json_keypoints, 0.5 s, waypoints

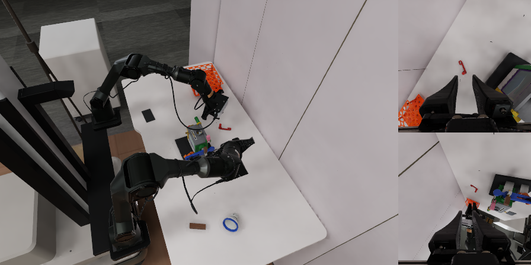R 444 -173 226, 46 69 -57, -86 18 -47, 21. L 495 58 136, 40 -15 -90, -77 -59 -24, 30. Camera 134 -627 959, 22 58 -78, 93 -36 0
{"right": {"points": [389.5, -254.8, 294.2, 462.0, -176.3, 235.8, 426.4, -168.7, 216.4]}, "left": {"points": [447.1, 76.1, 244.2, 476.1, 43.2, 129.8, 514.3, 72.6, 141.8]}}

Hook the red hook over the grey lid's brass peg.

{"right": {"points": [389.4, -254.8, 294.2, 461.7, -176.3, 235.7, 426.5, -168.7, 216.6]}, "left": {"points": [473.0, 107.4, 173.5, 495.7, 64.5, 60.9, 521.8, 108.1, 61.0]}}
